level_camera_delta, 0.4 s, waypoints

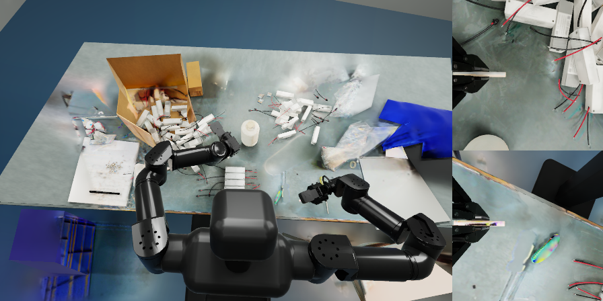R 409 1157 200, -20 98 -7, -33 0 94, 8. L 0 1157 442, -12 98 17, 82 0 57, 7. Camera 1213, 1 93 36, 100 -1 0

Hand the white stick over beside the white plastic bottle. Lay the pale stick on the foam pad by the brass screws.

R416488554500529499492 L371451446500483500493
